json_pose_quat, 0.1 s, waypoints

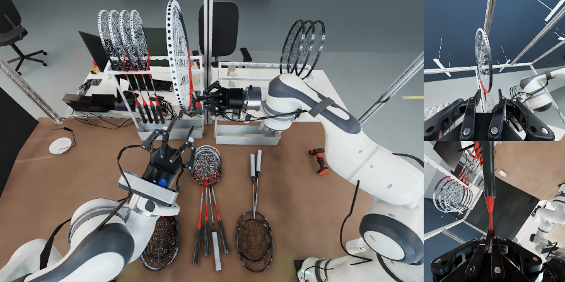R 517 55 656, 0 100 -4, -83 -2 -55, 8. L 307 74 756, 75 -40 52, -31 -92 -25, 46. Camera 6 8 1116, 58 -2 -81, 1 -100 3
{"right": {"position": [0.517, 0.055, 0.656], "rotation": [0.610, -0.635, 0.340, 0.329], "gripper": 0.008}, "left": {"position": [0.307, 0.074, 0.756], "rotation": [0.082, 0.452, -0.185, 0.869], "gripper": 0.046}}

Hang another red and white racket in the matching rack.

{"right": {"position": [0.516, 0.054, 0.668], "rotation": [0.626, -0.624, 0.334, 0.329], "gripper": 0.000}, "left": {"position": [0.317, 0.060, 0.761], "rotation": [0.105, 0.458, -0.193, 0.862]}}
